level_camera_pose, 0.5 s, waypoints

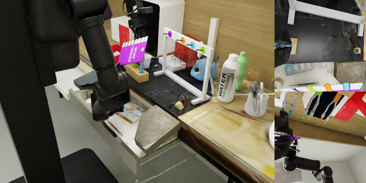R -97 587 1241, 8 -57 82, -72 -60 -35, 7. L 24 536 1331, 20 94 -27, -80 0 -60, 4. Camera 737, -1 52 85, 100 1 0
R476647560508443582428440465007 L506634583520594473420500440004

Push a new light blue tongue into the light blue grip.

R476647560508443582428440465000 L505637583520594473420500440000
